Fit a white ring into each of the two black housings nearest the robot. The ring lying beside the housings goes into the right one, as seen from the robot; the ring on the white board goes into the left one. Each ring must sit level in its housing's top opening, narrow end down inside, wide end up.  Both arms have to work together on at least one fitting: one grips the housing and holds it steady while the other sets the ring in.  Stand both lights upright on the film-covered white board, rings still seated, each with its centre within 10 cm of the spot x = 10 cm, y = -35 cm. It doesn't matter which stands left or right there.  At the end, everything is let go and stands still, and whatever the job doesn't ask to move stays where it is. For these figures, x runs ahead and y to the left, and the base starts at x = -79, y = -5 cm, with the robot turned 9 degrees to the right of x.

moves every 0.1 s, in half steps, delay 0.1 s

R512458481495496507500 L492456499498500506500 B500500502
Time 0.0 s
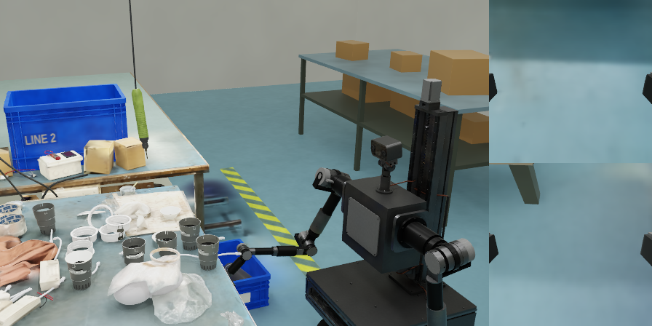C520 R447876798431568474464498593082e579837855 L539885613430567474466500594082e677840658 E500508

R524420466492492510500 L481408494496500511500
R531408461491490512500 L477390493494500515500
R531408461492490514500 L476388495494500515500
R530408462492490514500 L478390496495500513500
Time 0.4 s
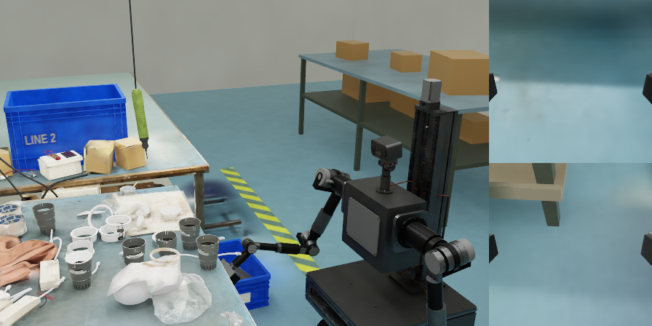C520 R452856789427558465457500590082e582838856 L536866612425560472465499594082e676840658 E500508

R528408462490490513500 L478388496494500515500
R528408462490492513500 L478390496492500514500
R528408462491492512500 L478390496492500514500
R529406460491490512500 L476388495494500515500
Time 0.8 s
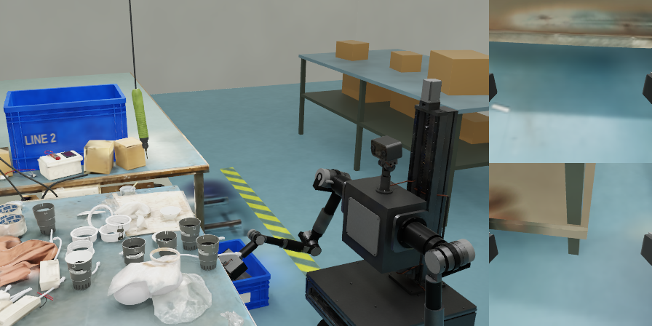C520 R458839781424549457451501587082e584838857 L533846611420552470464499593082e672840657 E500508

R527406459492490514500 L476388495494500515500
R526406461492490514500 L477388497495500513500
R527406459490490513500 L479388498495500513500
R529402460491490512500 L483394493494498510500e523258062
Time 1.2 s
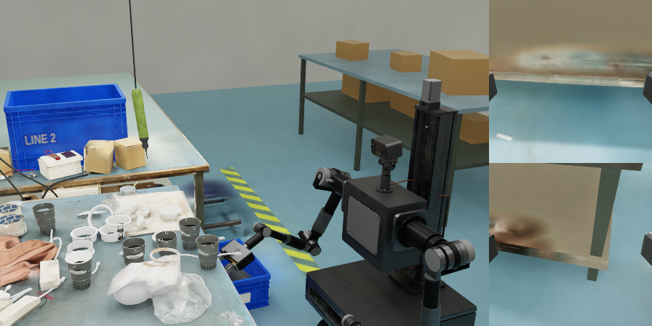C520 R465815771424536446443501582082e583836855 L528821611415542468463497593082e665830641 E500508

R516446481496496505500 L493430502493504502500e493184024
R513446479494496509500 L507426494490502498500e438096075
R522420466493492512500 L520410476489498496500e421088202
R528406457491490512500 L522394451488492497500e446176334
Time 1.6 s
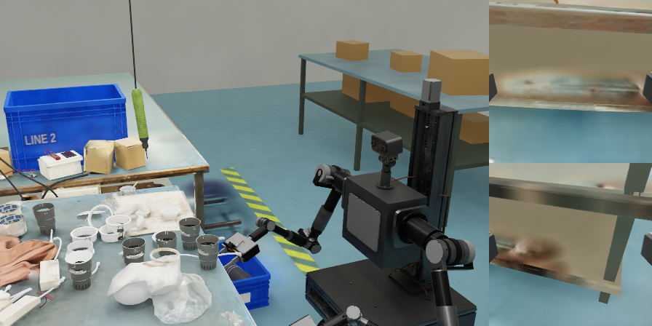C520 R469804764425529441439501579082e583833854 L522807619412539472468494594082e661800595 E500508

R516444476496496505500 L523420449490492498500e488314437
R516446476499498504500 L498426488495500502500
R510462485 L503452503499500497500
R517446474497496503500 L492436503497500501500
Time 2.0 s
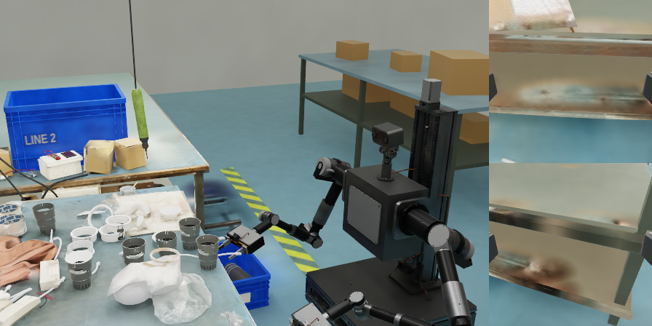C520 R474787756426520436435500576082e585823853 L524790614414538468464498593082e654760577 E500508

R511462483 L499448504498500499500
R501486496e520464497 L506474502
R511464483e517462464 L495452502499500502500
R512466481 L499454504500500500500
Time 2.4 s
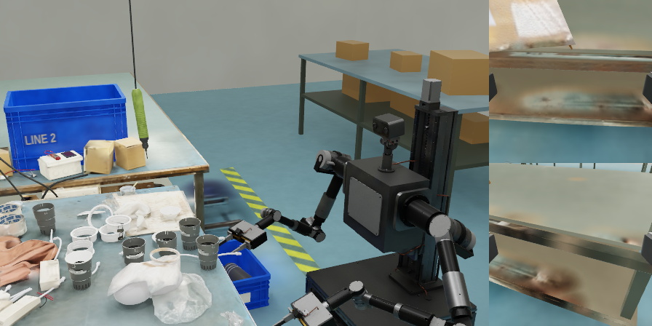C520 R477782754426522436434499575082e588814851 L524783616414539468464499593082e653752578 E500508

R516444472501502498500 L492434503497500501500
R511466483 L501446503498500499500
R518442471 L491434505499500502500
R512466481 L499450504500500500500
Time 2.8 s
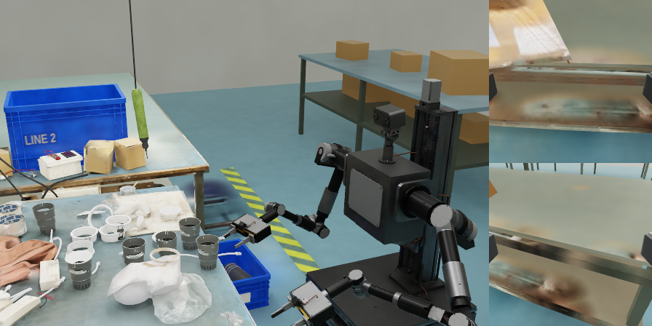C520 R480772748426522437435498576082e591806845 L523771617414539467464499593082e652744579 E500508

R503484493 L506472502
R512466481502502494500 L497454503
R511466483 L499454504
R519440469 L491432505
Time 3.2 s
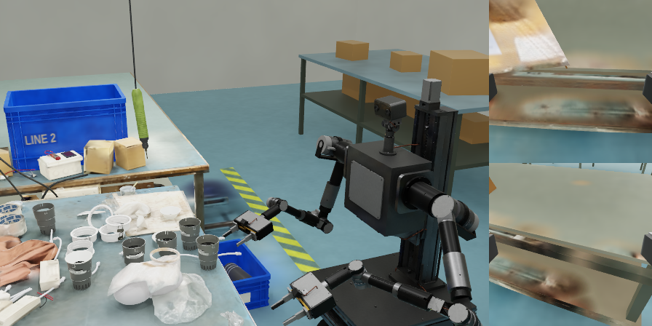C520 R483765744426522436434499575082e594798841 L523764618414538467464499593082e651738580 E500508

R511466483 L501448503
R519446469 L491432505497500503500
R512464481 L501448503499500497500
R518448471501502496500 L491434507499500502500
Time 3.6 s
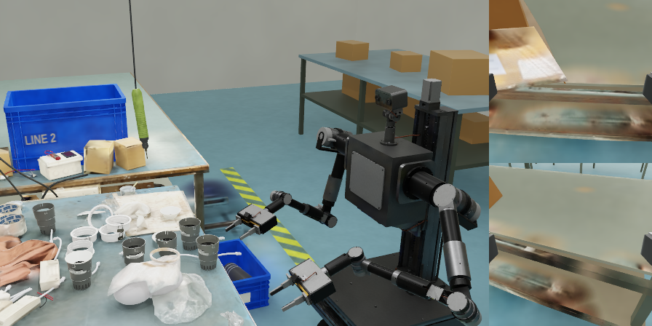C520 R486755738426522436434499576082e598788836 L522753620414538467464499593082e649729580 E500508

R509464482 L499448504500502500500
R504482491 L506474502
R512466481 L497450501497498501500
R512468481 L499454504498500499500
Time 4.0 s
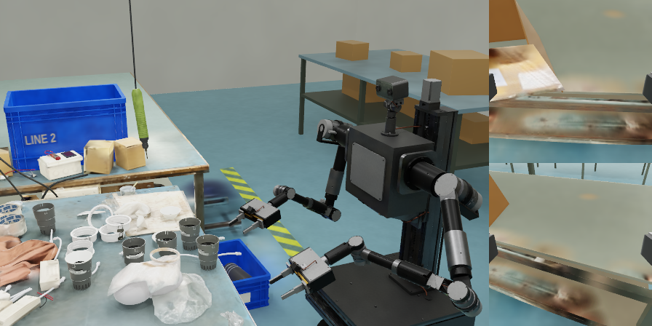C520 R489748734426523437435499576082e601778832 L522744621414538467464499593082e648720581 E500508

R519446469 L491434507499500502500
R512464481 L500448500500500500500
R518446471501502496500 L493434506497500501500
R512466481e500448494 L501450503498500499500
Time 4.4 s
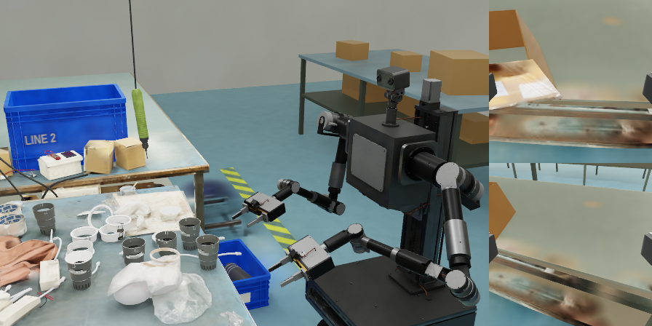C520 R492738728426523437435499576082e604767828 L521733622414538467464499593082e646712582 E500508

R519444469e494446487 L490434509499500502500
R511466483 L500450504501502498500
R519446469 L493432508497500501500
R512466481 L501448503498500499500
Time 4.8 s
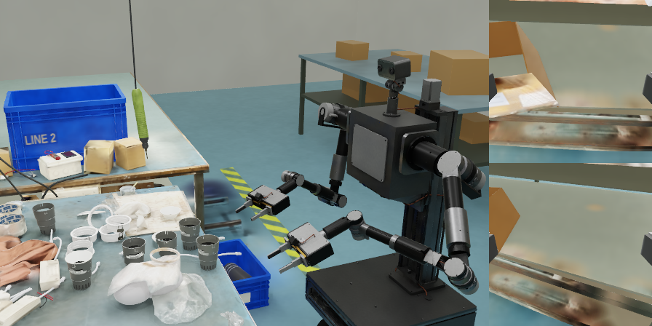C520 R496729723425525438436499577082e605755825 L520721623414538466463500593082e644701583 E500508

R518446471e493446484 L490434513501500498500
R509464482e485452505 L500450506501500496500
R516448470501500496500 L489434513501500498500
R512464481 L501452507500502496500
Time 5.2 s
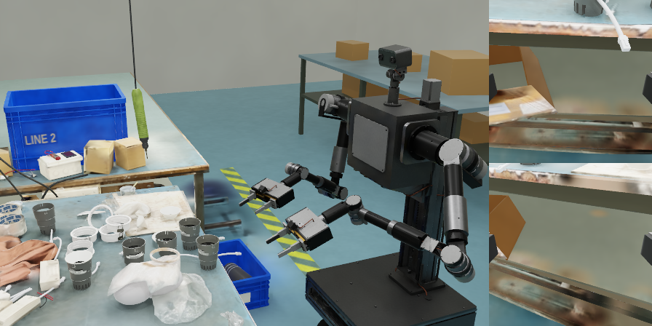C520 R500719717426525437435499576082e605746823 L519711626414539467463499593082e641693585 E500508

R519446469e493444484 L491434518500500496500
R512464481e483452504 L500452511501502496500
R518448471503502499500 L487432521501502496500
R511464483 L499452508500500494500
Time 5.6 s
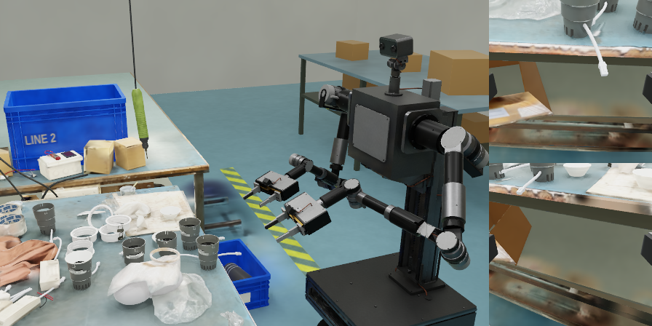C520 R503709711426526438436500576082e604736820 L518700630416543468464499593082e637684587 E500508

R521446470e484446487 L494432521502502494500
R525426458e472440472 L488412525502500490500
R516446470 L489434522
R516444470501502496500 L491430518503502497500
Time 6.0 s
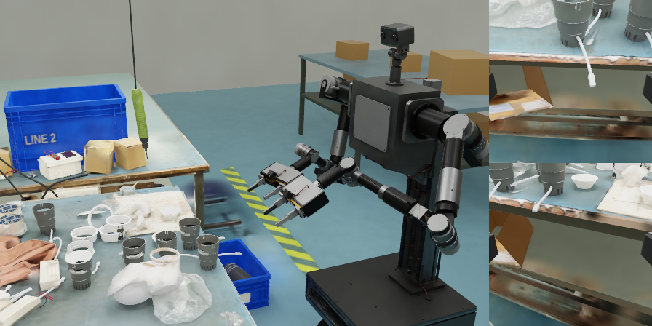C520 R509695703426525437435500576082e602724814 L516684635417547469464499593082e628670589 E500508

R523430459504502495500e470448456 L490414526504500491500
R532406446e450454441 L483388532503500493500
R530404447500502500500 L481388536503502493500
R514444471 L488432519e460490529
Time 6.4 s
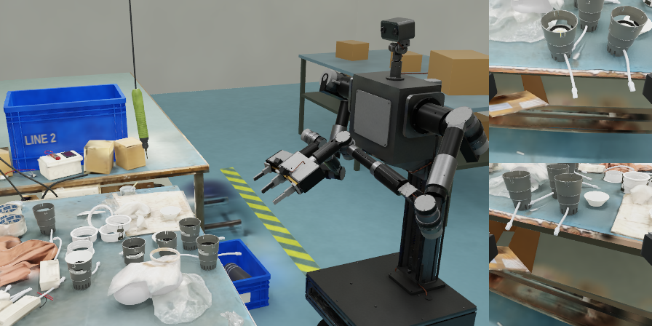C520 R514682695426528439436499577082e598717807 L514670640422555471464499593082e620660591 E500508

R504484491e483486493 L494472504e488518519
R496504505e482496508
R493502506 L500498496
R497504503 L500498496
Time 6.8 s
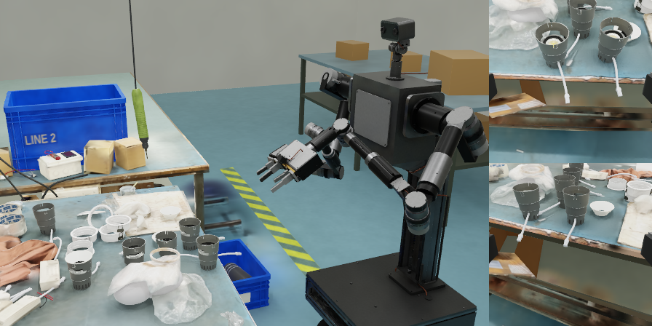C520 R515677692426528439436500577082e596714802 L513664642422555471465499594082e615659595 E500508

R495504502 L500498496
R497502503
hold
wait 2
E540661
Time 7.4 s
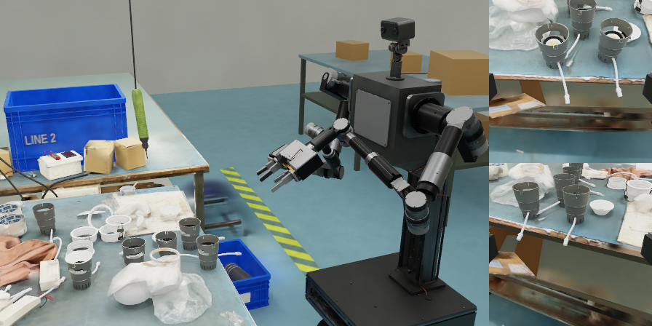C520 R515677693426528439437500577082e596714802 L513664642422555471465499594082e615659595 E501512

E540661
E517619
E502549
E501509
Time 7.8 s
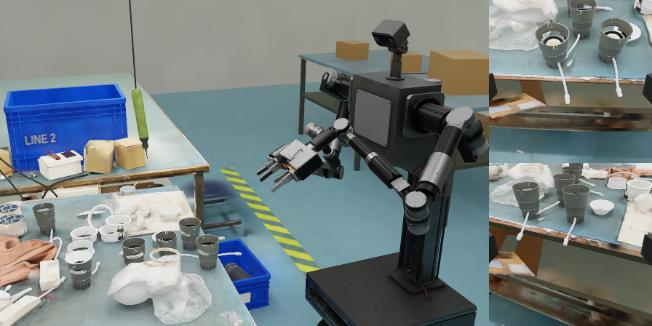C520 R515677693426528439437500577082e596714802 L513664642422555471465499594082e615659595 E508538

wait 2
B505500500
B510500499
B515499499
B518499499
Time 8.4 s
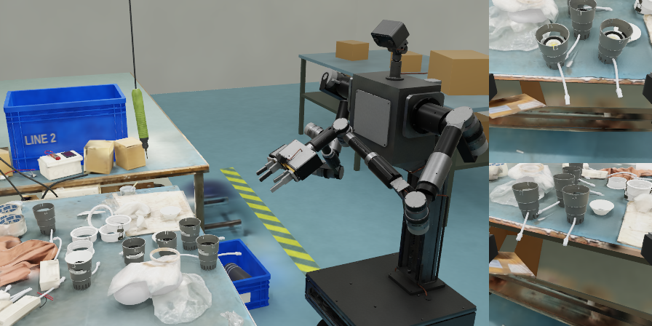C520 R515677692426528439437500577082e595714801 L513664642422555471465499594082e614659595 E508540

B519499499
B519499499
B520499498
B520499498
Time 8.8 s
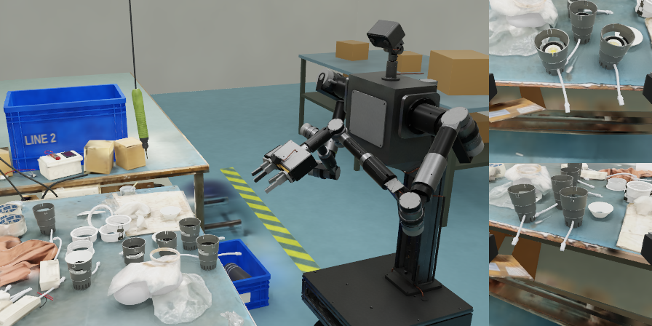C520 R510677691426528439437500577082e591714800 L508664640422555471465499594082e610659593 E508540

B520499498
B520499498
B520499498
B520499498
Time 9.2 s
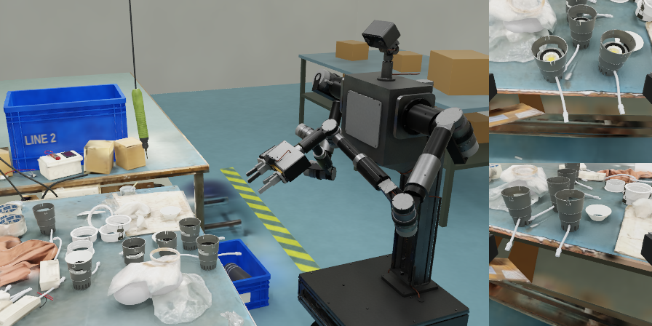C520 R505677689426528440437500578082e586714798 L503664639422555472466499594082e605659591 E508540

B520499498
B520499498
B519499499
B519499498
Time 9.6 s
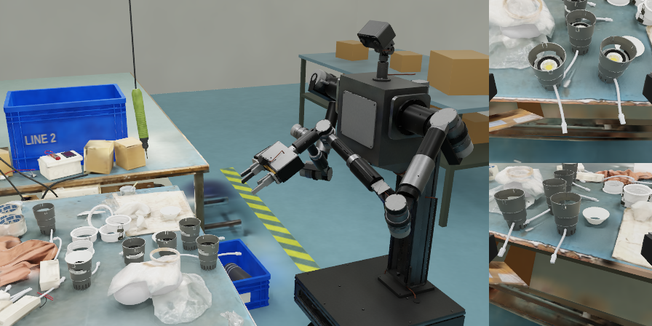C520 R501677688425528440437500578082e582714797 L498664638422555472466499594082e599659590 E508540

B519499498
B520498498
B520498498
B520498498
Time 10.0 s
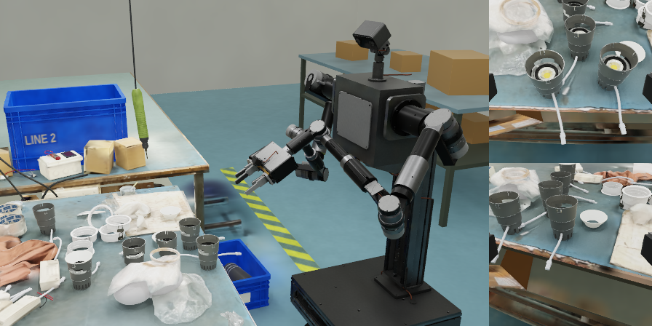C520 R495677687425528440437500578082e577714795 L493664637421555472466499594082e594659588 E508540

B520499498
B520499498
B520499498
B520499498
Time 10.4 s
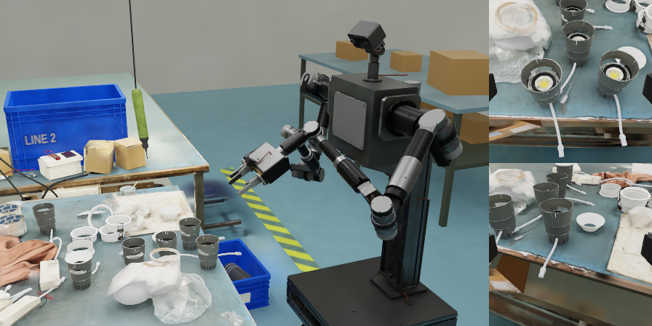C520 R491677686425528440438500578082e573714794 L488664636421555472466499594082e589659587 E508540

B520499498
B520499498
B519499498
B519499499
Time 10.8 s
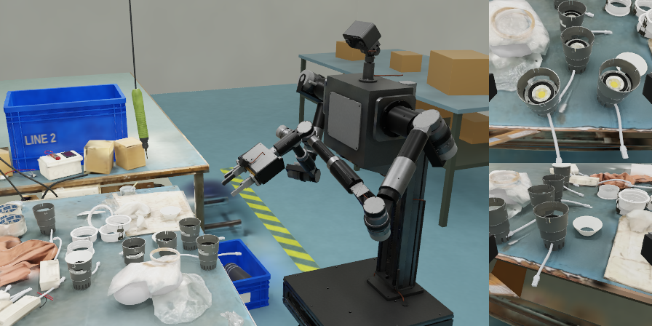C520 R485677685425528441438500578082e568714792 L482664634421555473467499594082e583659585 E508540

B519499499
B520499498
B520498498
B520498498
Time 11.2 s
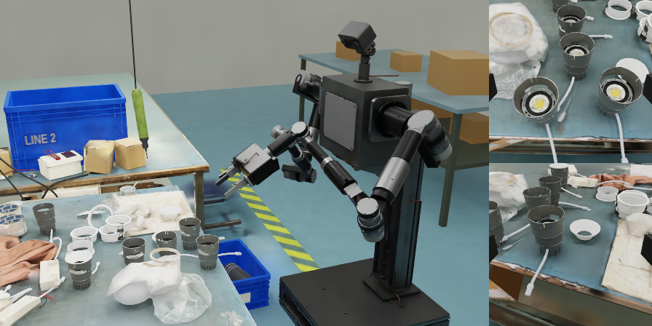C520 R481677683425528441438500579082e564714791 L478664633421555473467499594082e579659584 E508540

B520498498
B520499498
B520499498
B520499498
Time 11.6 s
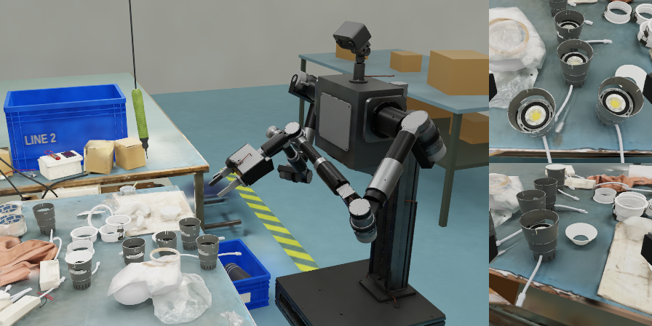C520 R476677682424528441438500579082e559714789 L473664632421555473467499595082e573659582 E508540

B520499498
B520499498
B520499498
B520499498
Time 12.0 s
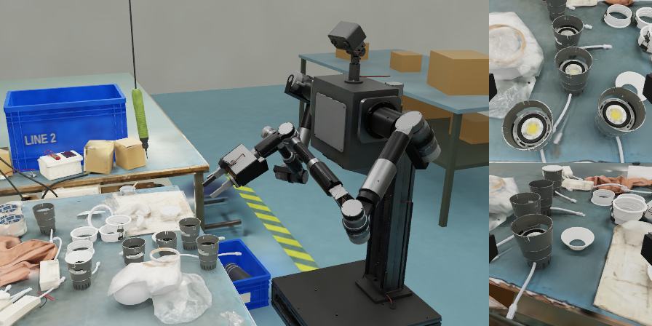C520 R472677681424528441439500579082e555714788 L468664631421555473468499595082e569659581 E508540

B519499498
B519499498
B519499498
B520498498
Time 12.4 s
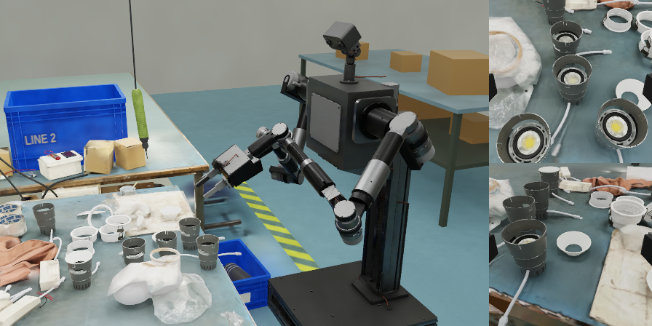C520 R466677680424528442439500579082e550714786 L463664630421555474468499595082e563659579 E508540

B520498499
B515499499
B510499499
B505499499
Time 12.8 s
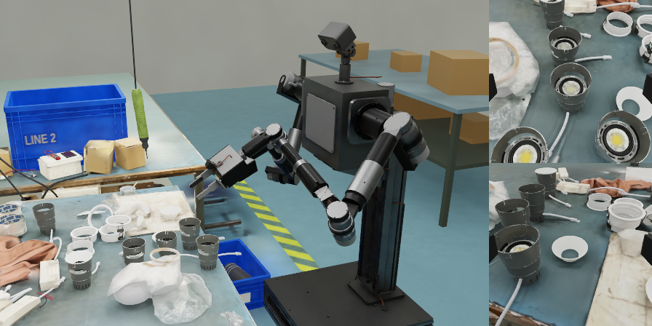C520 R462677679424528442439500579082e546714785 L459664629421555474468499595082e559659578 E508540

hold
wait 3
R503506481499496502500e486502506
R515526438496484507500e451508524
R521564400495470513500e414512547
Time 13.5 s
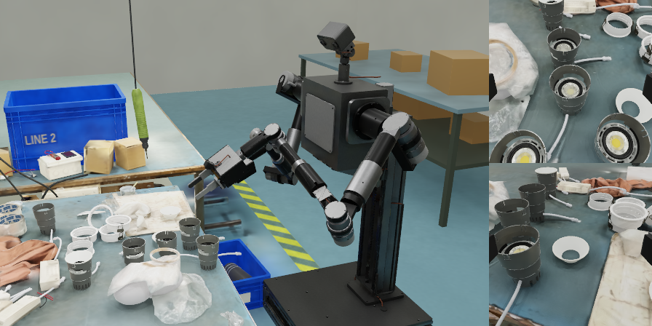C520 R462679676425527439437501578082e542714787 L458664629421555474468499595082e558659578 E508540

R512608400496466512500e387508564
R492638430500470504500e381498571
R472634467503478499500e397492561
R470592493503488499500e433490541
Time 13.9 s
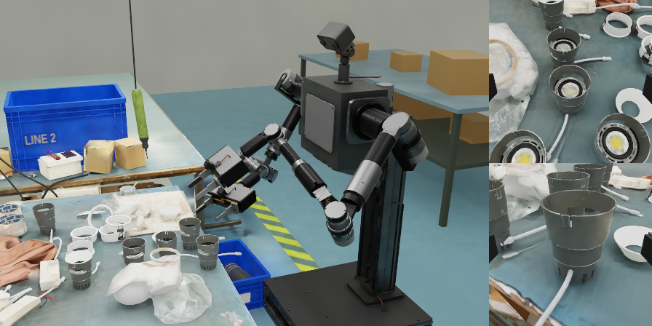C520 R464701658440522423421500561082e523715798 L458664629421555474468499595082e558659578 E508540

R483536502e473494517
R495506502
hold
hold
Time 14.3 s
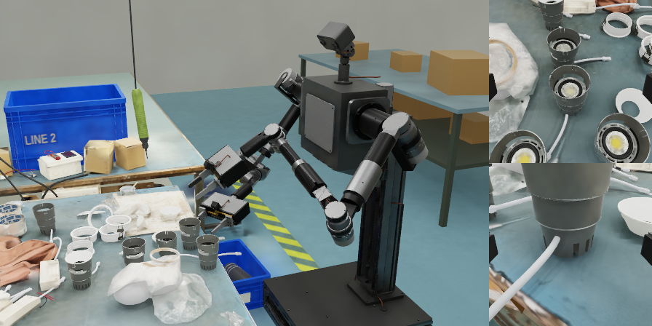C520 R461710658443523421419500559082e516715803 L458664629421555474468499595082e558659578 E508540

hold
L495500497e496502503
L483502493497498496500e487502511
L467506489497496494500e474502523
L451508490497494489500e464502533
L441510487499494486500e456502545
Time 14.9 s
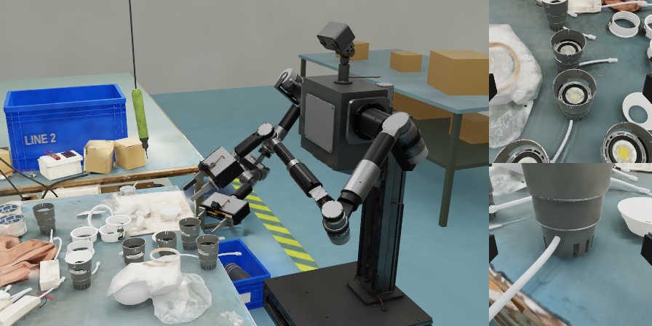C520 R461710658443523421419500559082e516715803 L451666626425558470466504594082e553659583 E508540

L435514490500494482500e451502553
L433522494501494478500e446498564
L435528504502498474500e442496571
L441534514507500470500e444494577
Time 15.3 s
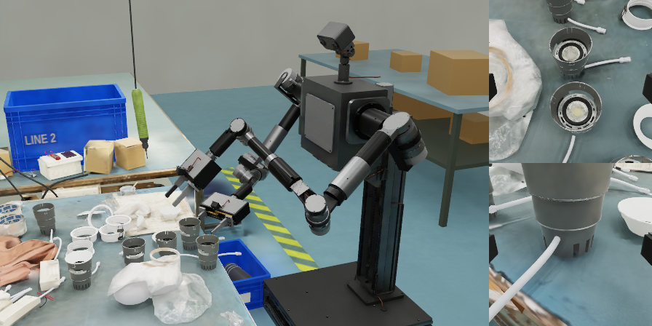C520 R461710658443523421419500559082e516715803 L438671624436570468464510593082e543659595 E508540

L449542527511502467500e445490582
L460548542513506466500e449488584
L473552556516508465500e455486585
L485554567519510465500e460484585
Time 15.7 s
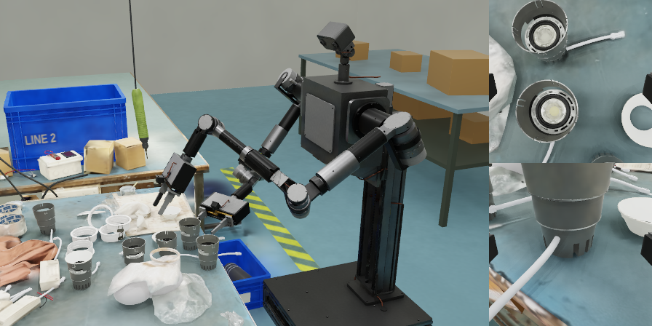C520 R461710658443523421419500559082e516715803 L429682632456587477470510595082e533657612 E508540

L495554574518514466500e464482581
L502550578519514469500e472482574
L509544577517514473500e477482565
L512534567514512478500e484486552
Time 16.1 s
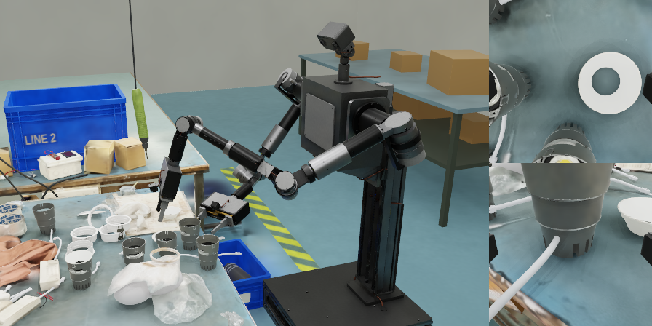C520 R461710658443523421419500559082e516715803 L430693647476597492482504598082e526654626 E508540

L511526551510510485500e489492537
L508514532506506492500e495496522
L504504514e498498508
hold
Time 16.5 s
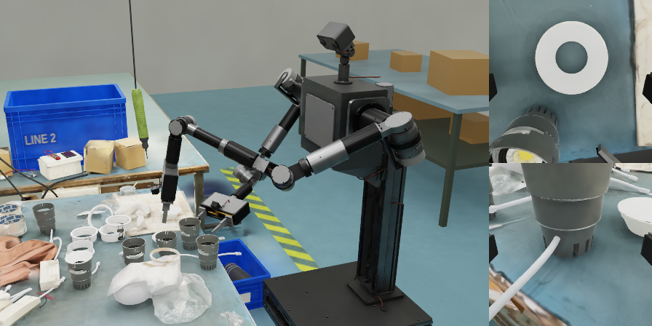C520 R461710658443523421419500559082e516715803 L431696654482598498486500599082e525652632 E508540

hold
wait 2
L498522499e502516508
L498566499e509548521
L503578504e513554523
